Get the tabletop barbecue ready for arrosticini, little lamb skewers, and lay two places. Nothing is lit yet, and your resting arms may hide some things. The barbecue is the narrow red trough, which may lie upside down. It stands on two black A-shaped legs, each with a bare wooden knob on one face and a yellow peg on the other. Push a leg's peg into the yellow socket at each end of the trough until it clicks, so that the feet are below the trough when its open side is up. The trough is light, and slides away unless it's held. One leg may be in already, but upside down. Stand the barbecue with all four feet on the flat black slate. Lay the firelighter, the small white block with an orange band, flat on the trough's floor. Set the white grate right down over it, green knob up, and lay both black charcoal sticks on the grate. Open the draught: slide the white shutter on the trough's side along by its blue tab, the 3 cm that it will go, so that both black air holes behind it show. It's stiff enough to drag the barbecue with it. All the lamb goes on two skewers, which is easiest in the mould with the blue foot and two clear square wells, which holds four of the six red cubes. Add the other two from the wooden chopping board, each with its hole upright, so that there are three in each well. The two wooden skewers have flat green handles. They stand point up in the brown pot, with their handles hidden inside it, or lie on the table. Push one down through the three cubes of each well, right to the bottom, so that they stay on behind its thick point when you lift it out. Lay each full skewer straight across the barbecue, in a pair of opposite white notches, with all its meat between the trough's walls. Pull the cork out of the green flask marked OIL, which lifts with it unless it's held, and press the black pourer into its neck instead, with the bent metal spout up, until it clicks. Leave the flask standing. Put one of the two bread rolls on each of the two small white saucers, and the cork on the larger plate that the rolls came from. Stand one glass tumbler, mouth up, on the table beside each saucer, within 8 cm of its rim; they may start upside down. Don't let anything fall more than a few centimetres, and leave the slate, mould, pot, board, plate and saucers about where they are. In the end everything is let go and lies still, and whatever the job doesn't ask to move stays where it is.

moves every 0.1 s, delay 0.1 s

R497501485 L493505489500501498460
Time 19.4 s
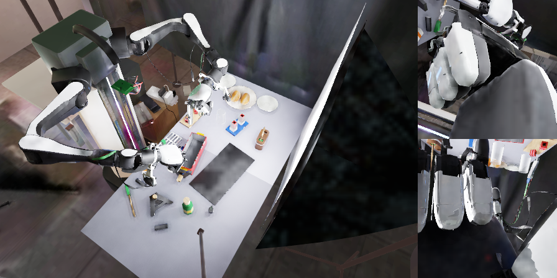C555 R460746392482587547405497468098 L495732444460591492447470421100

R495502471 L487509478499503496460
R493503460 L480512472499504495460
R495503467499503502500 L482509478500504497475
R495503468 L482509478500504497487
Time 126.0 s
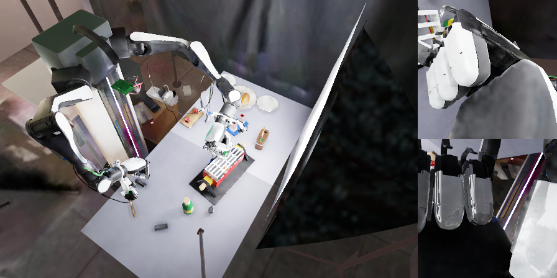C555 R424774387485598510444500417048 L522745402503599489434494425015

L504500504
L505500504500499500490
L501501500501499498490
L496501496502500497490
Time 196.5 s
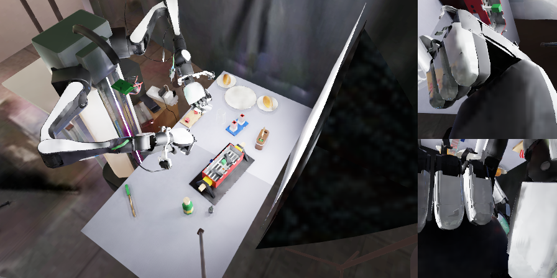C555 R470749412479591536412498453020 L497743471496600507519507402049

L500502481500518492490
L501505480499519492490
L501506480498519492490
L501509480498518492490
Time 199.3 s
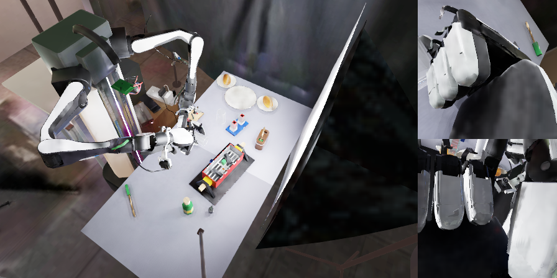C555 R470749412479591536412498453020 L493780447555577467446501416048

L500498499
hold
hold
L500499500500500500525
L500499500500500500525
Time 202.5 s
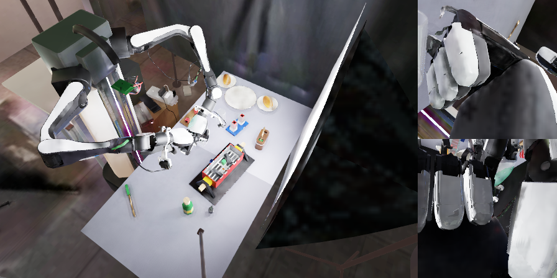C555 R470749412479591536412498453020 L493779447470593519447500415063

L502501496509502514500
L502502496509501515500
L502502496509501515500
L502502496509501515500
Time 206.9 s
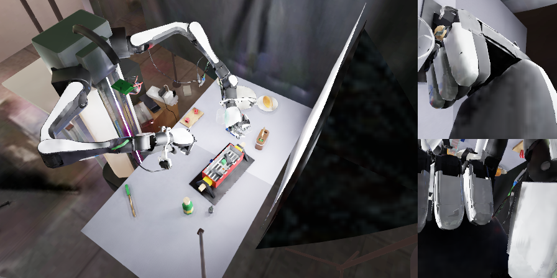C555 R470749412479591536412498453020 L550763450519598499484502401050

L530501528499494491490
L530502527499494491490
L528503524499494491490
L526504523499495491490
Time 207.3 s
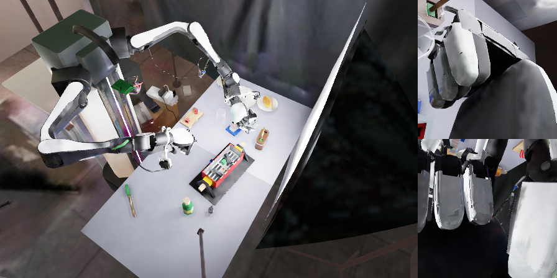C555 R470749412479591536412498453020 L561764460533594500492503400050

L527505523500495491490
L528505524500494491490
L518503515499496494490
L517504515499497494490
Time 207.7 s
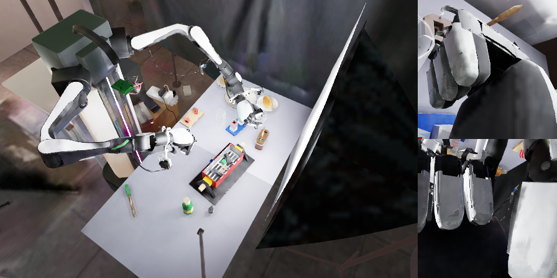C555 R470749412479591536412498453020 L571765469544590503499504400050

L522504519499496490490
L527505524500494489490
L524507523500494489490
L519507517500495489490
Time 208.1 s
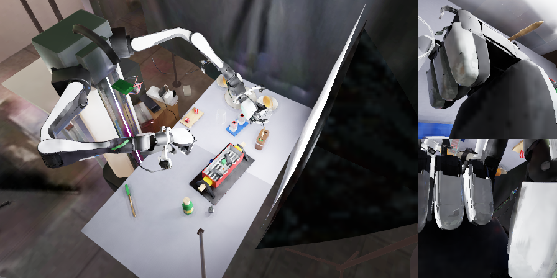C555 R470749412479591536412498453020 L580767477555583506506503400050

L514507512499496491490
L510506508499497493490
L506507505499498495490
L504508502499499496490
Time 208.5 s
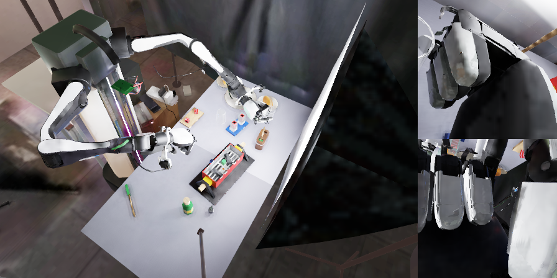C555 R470749412479591536412498453020 L585770481563577509511503401050

L503508501499499496490
L501504501
L500504500
L501503500
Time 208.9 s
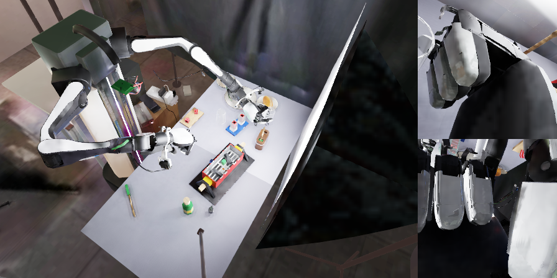C555 R470749412479591536412498453020 L585773482566574509512501401050

L502504501
L502505501
L502502501
hold
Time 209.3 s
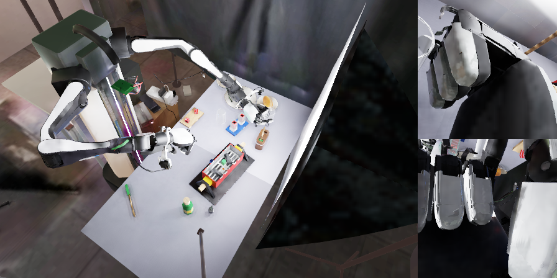C555 R470749412479591536412498453020 L586775482567574509513500401050

hold
hold
L500500500500500500533
L500500500500500500533
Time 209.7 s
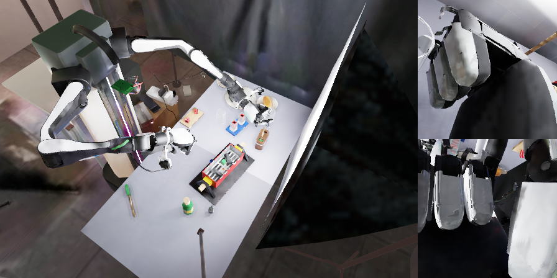C555 R470749412479591536412498453021 L586775482567573509513500401050

L500500500500500500526
L500500500500500500516
L500500500500500500510
L500500500500500500507
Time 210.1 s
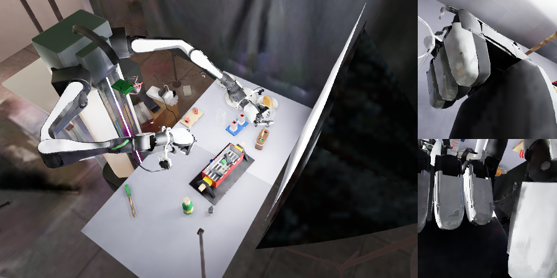C555 R470749412479591536412498453021 L586774482567573509513500401070

L500500500500500500506
L500500500500500500505
L500500500500500500505
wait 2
L492488499
L484477498
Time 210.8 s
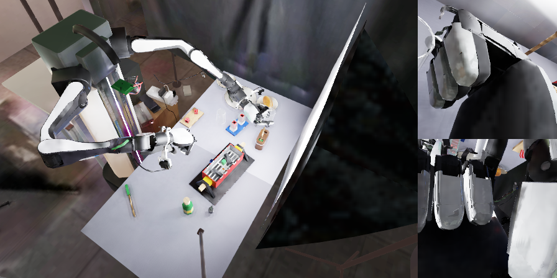C555 R470749412479591536412498453021 L586774482567573509513500401072

L477468499499501502500
L475464499498503503500
L469472500498505501500
L465480502499506499500
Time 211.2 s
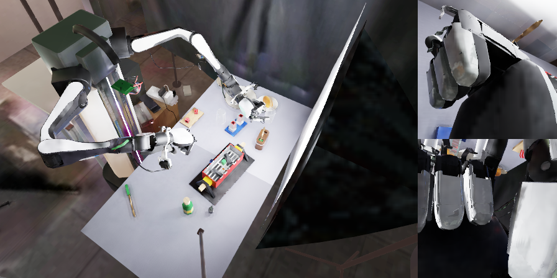C555 R470749412479591536412498453021 L579765481567574508511500401072

L464487503499506500500
L463493501499505500500
L462494500499505499500
L462495499499505500500
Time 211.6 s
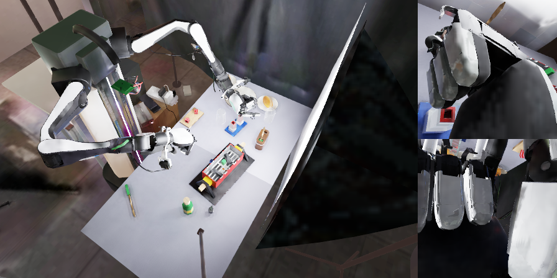C555 R470749412479591536412498453021 L564758482570571501503499400072

L461496499499505500500
L462495500499504498500
L462496500499504499500
L461497499499504500500
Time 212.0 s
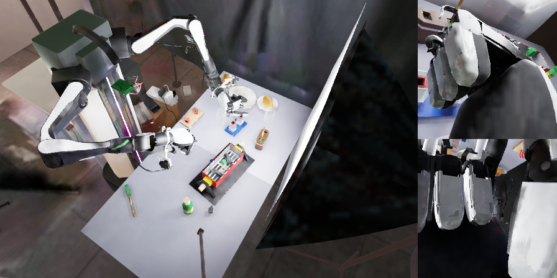C555 R470749412479591536412498453021 L550756481572569496496498400072

L461496500499504499500
L462496500499504499500
L462498500499504499500
L461498500499504499500
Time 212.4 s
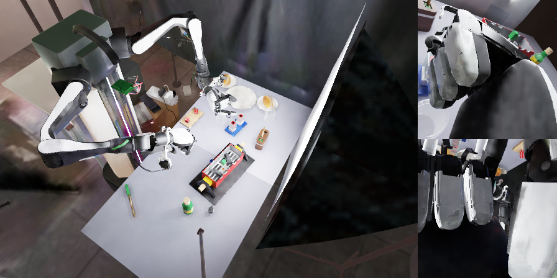C555 R470749412479591536412498453021 L537755481574567491491498400072

L461499500499504500500
L462506503500505500500
L464511505500505499500
L467514506500504499500
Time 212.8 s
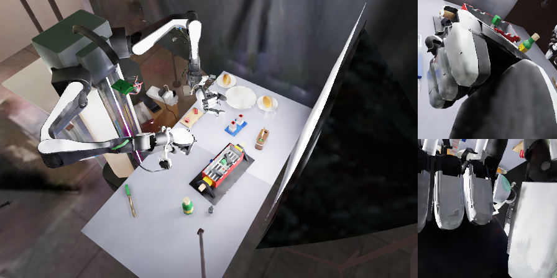C555 R470749412479591536412498453021 L522754482577563486484498401072

L475513504
L489516501500502501500
L500517499
L505517500501501499500
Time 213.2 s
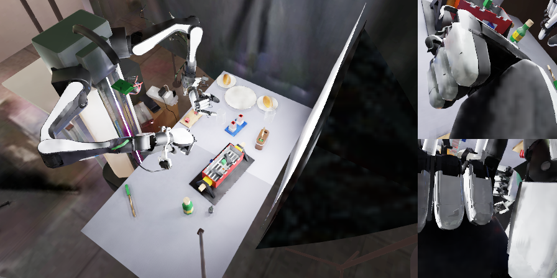C555 R470749412479591536412498453021 L514759483576563483480498402072

L504514500
L502511499
L502510499500501499500
L502509499
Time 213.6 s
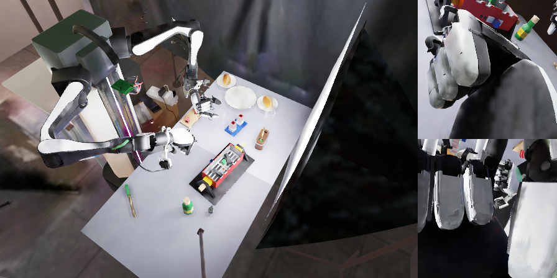C555 R470749412479591536412498453021 L516764483577562484480499402072

L502509499
L501508499501501500500
L501507499
L500504499
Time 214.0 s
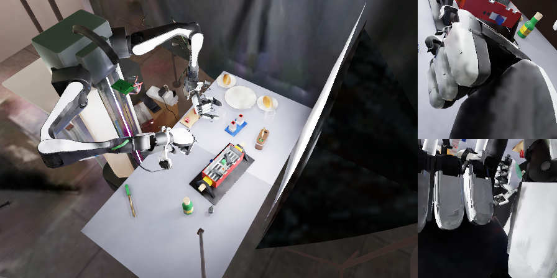C555 R470749412479591536412498453021 L517767483577561483479500402072

hold
hold
hold
L498508499
L497514498
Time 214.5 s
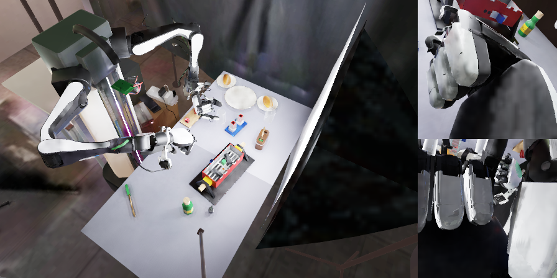C555 R470749412479591536412498453021 L517767483577561483479500402072

L497516498
L497512499
L501508499
L505506499
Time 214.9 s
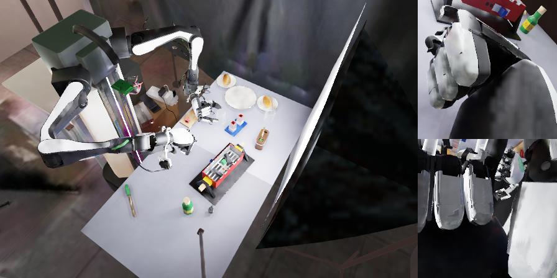C555 R470749412479591536412498453021 L517772483577562483478500402072

L507505498
L506505498
L505505498
L505505499
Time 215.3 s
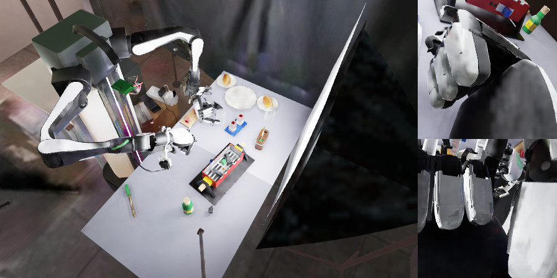C555 R470749412479591536412498453021 L519774482577561483479500402072

L503503499
hold
hold
hold
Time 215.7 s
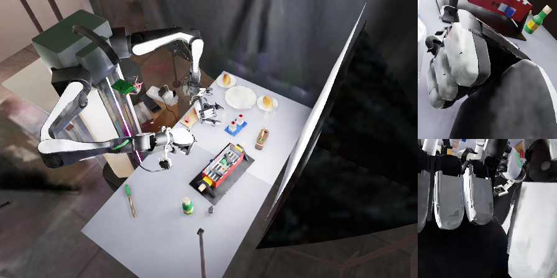C555 R470749412479591536412498453021 L520775482577561483479500402072

L500500500500500500460
L500500500500500500460
L500500500500500499460
L500500500500500500460
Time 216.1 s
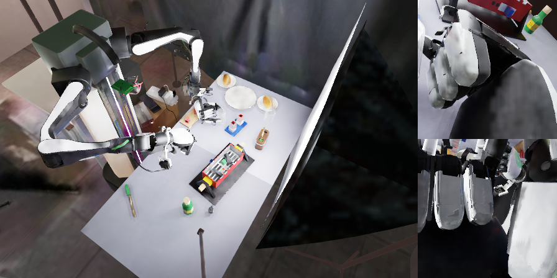C555 R470749412479591536412498453021 L520775482577561483478500402048

L500500500500500500460
L500500500500500500460
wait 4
L500488501499499502490
L501476502499499504490
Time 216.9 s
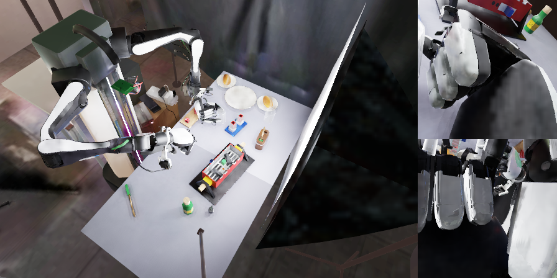C555 R470749412479591536412498453021 L520775482577562483479500402048

L501478505499497510490
L502482508498496513490
L502487509497495515490
L501489509497495515490
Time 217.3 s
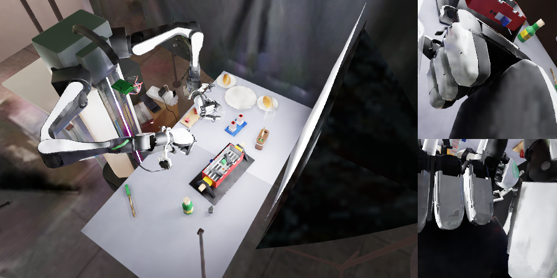C555 R470749412479591536412498453021 L519771483565575485483495402048

L501490509497495515490
L501491509497495515490
L501491509497495515490
L501492509498495515490
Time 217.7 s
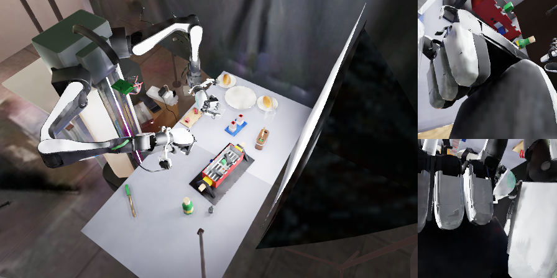C555 R470749412479591536412498453021 L518770487544589486493487401048

L501493510498495514490
L501494510498495514490
L501495510498495515490
L501495509499495515490
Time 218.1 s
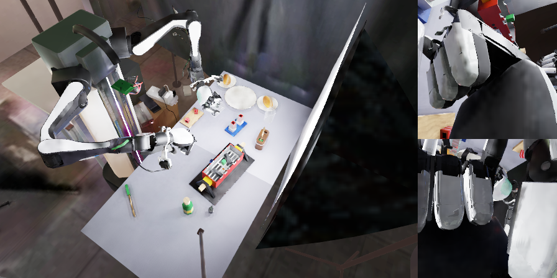C555 R470749412479591536412498453021 L516770491521597485504484401048

L502496510499494514490
L503497510499494514490
L502498509499495514490
L501499509499495514490
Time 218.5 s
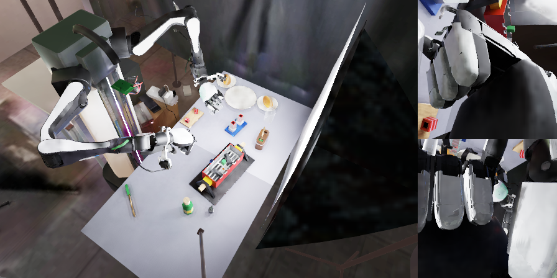C555 R470749412479591536412498453021 L514770494498599483517484403048

L501499509499494514490
L501500509499494515490
L501501508499495515490
L501502508499495514490
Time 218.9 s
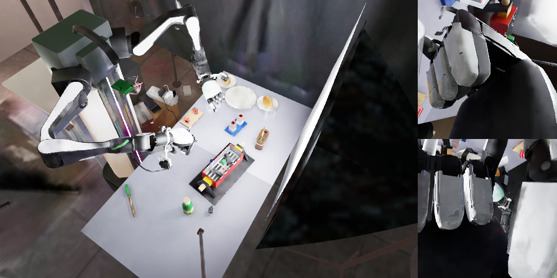C555 R470749412479591536412498453021 L512772497474594480529488405048

L499504508499495515490
L497506508499494516490
L498507507499494515490
L499506507499495515490
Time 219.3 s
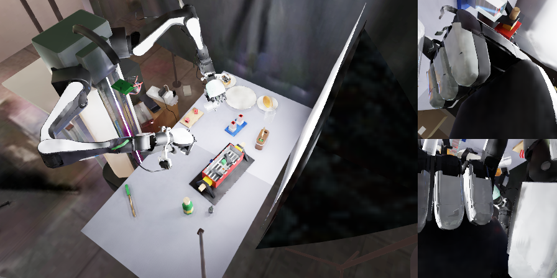C555 R470749412479591536412498453021 L510774500454585474540494409048

L501508504499496512490
L503509501500497507490
L502506500500499504490
L501505499
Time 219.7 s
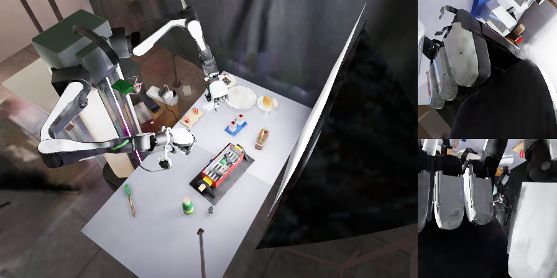C555 R470749412479591536412498453021 L509777501443577471546501411048

L502506499
L502507499
L501507499
L501505500
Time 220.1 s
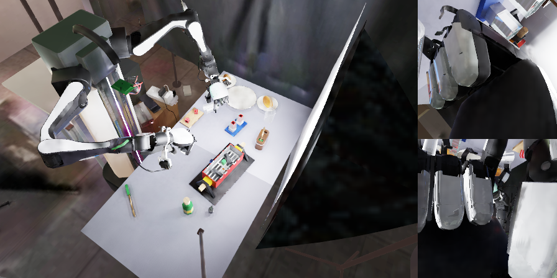C555 R470749412479591536412498453021 L509779501442576471546501411048

L502503500
L500502500
L500502501
L500502501
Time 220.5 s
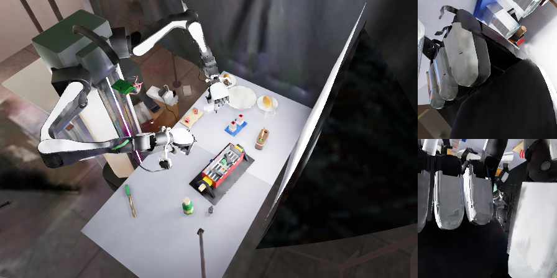C555 R470749412479591536412498453021 L510779501442576470545500411048

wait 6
L499501501500500500526
L500501501500500500526
L500501500500500500521
L500497498499500500512
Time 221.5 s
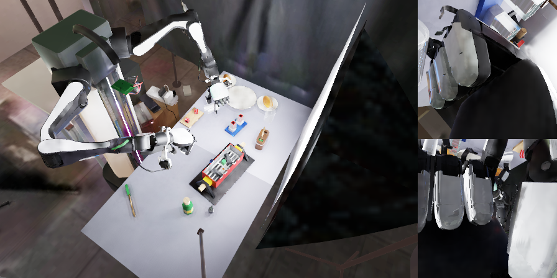C555 R470749412479591536412498453021 L510781501442576471546500411057

L501496498499500499508
L501497498499500499506
L501498499499500500505
L501499500500500500505
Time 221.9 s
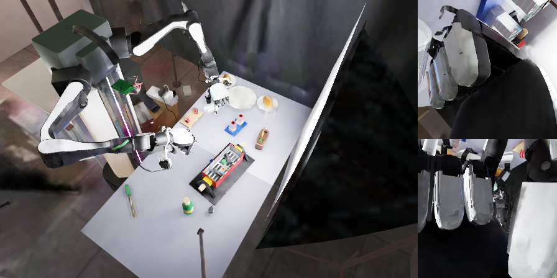C555 R470749412479591536412498453021 L510781501442576471546500411062

L501499500500500500505
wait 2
L500499500504500493500
L500498500507499486500
L497496498508498485500
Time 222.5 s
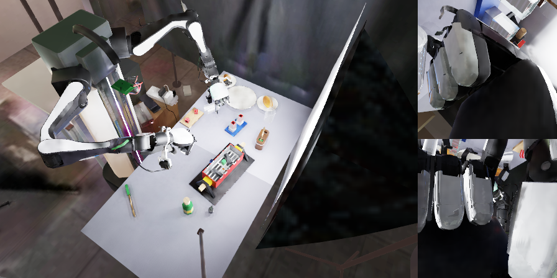C555 R470749412479591536412498453021 L512780502450582474545500411063

L495497497508499486500
L494498497507499486500
L495498498507499485500
L493500497507498486500
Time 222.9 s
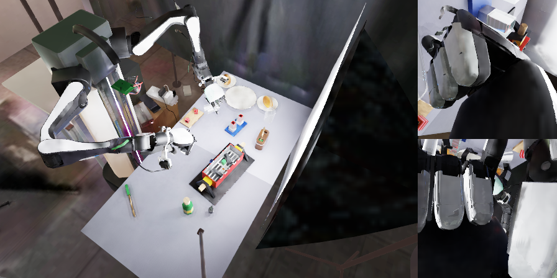C555 R470749412479591536412498453021 L512779502472595485544499410063

L491502496507498487500
L491502496507498487500
L492502496506498487500
L491502496506499487500
